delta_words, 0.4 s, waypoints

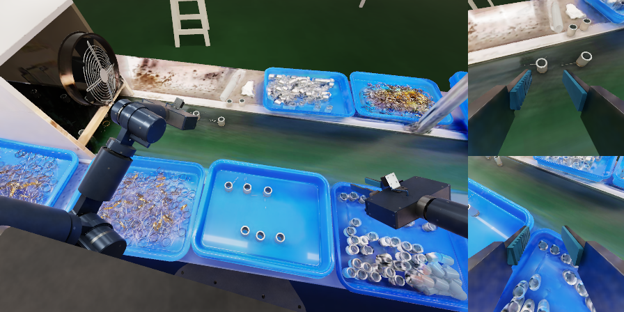R 363 566 264, -28 71 65, 92 0 39, 43. L -160 609 560, 31 71 63, 89 1 -45, 42. Base. Head 14 57. Camera 675, 1 85 53, 100 -1 0

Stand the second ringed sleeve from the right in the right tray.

R right 0 close 1 L right 12 down 53 away 49 ccw 1 open 1 B500500500
